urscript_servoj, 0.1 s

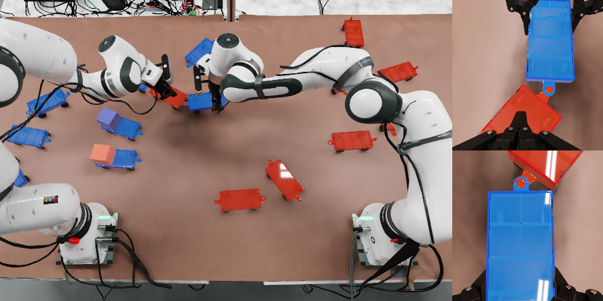R joints 21 70 45 -65 -41 127 -35, 499 87 28, -3 21 -98, 99 14 0, 72. L joints 8 29 -33 -130 -21 165 80, 518 251 60, 5 -40 -91, -99 -16 1, 0. Camera -93 17 1041, 34 1 -94, 0 -100 -1
servoj([0.3636, 1.2179, 0.7893, -1.1372, -0.7132, 2.2136, -0.6067]) # right
rq_move(49) # right
servoj([0.1474, 0.5004, -0.5769, -2.2663, -0.3627, 2.8730, 1.4011]) # left
rq_move(255) # left

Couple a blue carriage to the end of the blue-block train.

servoj([0.3638, 1.2183, 0.7891, -1.1365, -0.7188, 2.2116, -0.6104]) # right
rq_move(162) # right
servoj([0.1353, 0.5234, -0.5638, -2.2579, -0.3555, 2.8834, 1.3966]) # left
rq_move(254) # left
